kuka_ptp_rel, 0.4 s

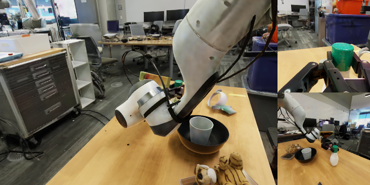R joints 18 62 -22 -83 -58 90 -41, 577 -257 131, -32 -95 0, -95 32 2, 33. Camera 425 440 433, 41 -81 -42, -90 -43 -5

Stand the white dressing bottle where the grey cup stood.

PTP_REL {A1 -0.48, A2 -0.14, A3 0.53, A4 0.20, A5 -0.13, A6 -0.23, A7 -0.07}
GRIP(60.3)
